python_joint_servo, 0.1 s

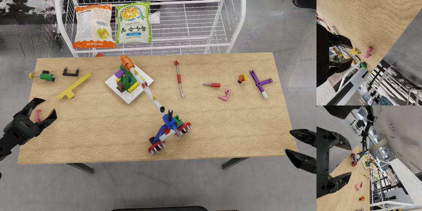R joints 53 -44 -48 -117 -60 33 64, 303 -332 231, 50 83 -25, 68 -55 -48, 83. L joints -100 72 -158 -96 -133 16 -21, 494 390 62, 80 -24 -56, 57 60 56, 37. Camera 157 10 846, 38 -2 -92, -3 -100 0
right.servo_j([0.920, -0.764, -0.834, -2.046, -1.048, 0.568, 1.120])
right.gripper.move(0.083)
left.servo_j([-1.746, 1.252, -2.755, -1.681, -2.320, 0.276, -0.358])
left.gripper.move(0.037)

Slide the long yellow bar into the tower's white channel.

left.servo_j([-1.686, 1.231, -2.704, -1.641, -2.330, 0.281, -0.352])
left.gripper.move(0.038)
